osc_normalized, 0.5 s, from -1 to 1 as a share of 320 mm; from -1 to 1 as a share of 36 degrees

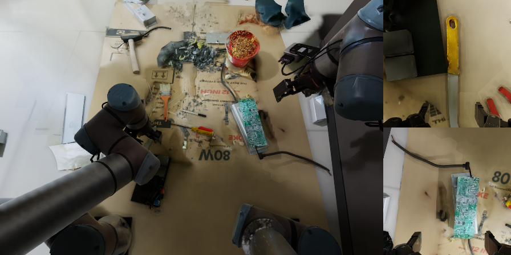R 420 -287 276, 15 2 -99, -17 98 -1, 87. L 365 196 53, 1 0 -100, 37 93 0, 66. Camera 100 14 779, 39 1 -92, 1 -100 0

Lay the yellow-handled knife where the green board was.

[0.000, 0.000, 0.000, 0.000, 0.000, 0.000, -1.00, -0.007, 0.005, -0.004, -0.003, 0.003, 0.014, -0.50]
